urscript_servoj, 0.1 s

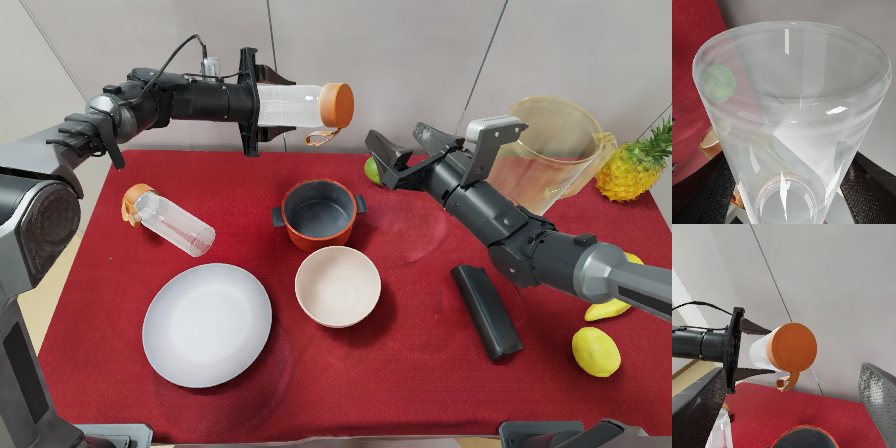R joints 23 87 -37 -18 -45 31, 389 -101 304, 82 57 -3, 52 -78 -35, 90. L joints -7 122 -94 -76 44 -27, 524 68 234, 48 -75 -46, 68 -1 73, 65. Camera -2 -1 702, 53 -2 -85, -1 -100 2
servoj([0.4094, 1.5182, -0.6490, -0.3103, -0.7782, 0.5372]) # right
rq_move(24) # right
servoj([-0.1205, 2.1305, -1.6432, -1.3267, 0.7745, -0.4797]) # left
rq_move(89) # left

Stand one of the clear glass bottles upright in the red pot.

servoj([0.4053, 1.7005, -0.7647, -0.3788, -0.9545, 0.5765]) # right
rq_move(25) # right
servoj([-0.0832, 2.1750, -1.6662, -1.4279, 0.9225, -0.4782]) # left
rq_move(123) # left
